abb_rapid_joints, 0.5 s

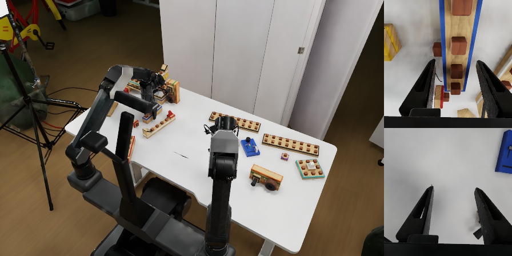R joints 24 98 -53 17 1 -28, 303 -191 111, 45 22 -87, 75 -63 23, 54. L joints -8 140 -108 60 0 -6, 409 274 28, 0 -1 -100, -3 -100 1, 57. Camera -457 -517 1042, 61 38 -69, 53 -85 0
T_ROB_R: MoveAbsJ [24.3,98.0,-52.9,16.7,0.9,-27.8], vmax, fine, tool0;
T_ROB_R: g_MoveTo 54.0;
T_ROB_L: MoveAbsJ [-7.8,139.7,-108.3,60.2,-0.4,-6.1], vmax, fine, tool0;
T_ROB_L: g_MoveTo 57.0;

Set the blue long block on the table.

T_ROB_R: g_MoveTo 53.1;
T_ROB_L: MoveAbsJ [-7.9,140.1,-106.9,58.7,0.0,-6.3], vmax, fine, tool0;
T_ROB_L: g_MoveTo 57.7;
